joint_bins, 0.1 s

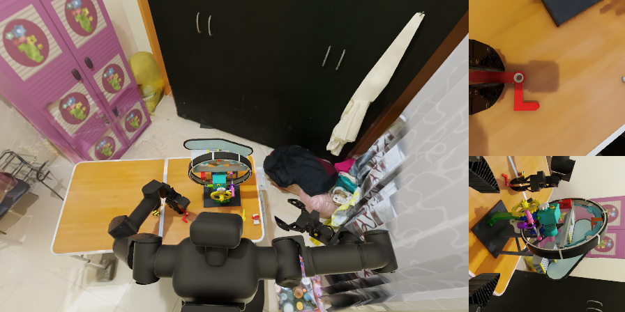R joints 11 -104 60 -113 -53 -59 5, 301 -275 328, 61 75 -26, 77 -64 0, 105. L joints -29 40 -46 -69 -32 -17 -70, 384 254 23, -13 -23 -97, -86 50 0, 16. Camera -142 -42 1521, 52 -1 -85, 2 -100 2

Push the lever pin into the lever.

128 128 128 128 128 128 128 254 130 134 132 115 133 133 120 0
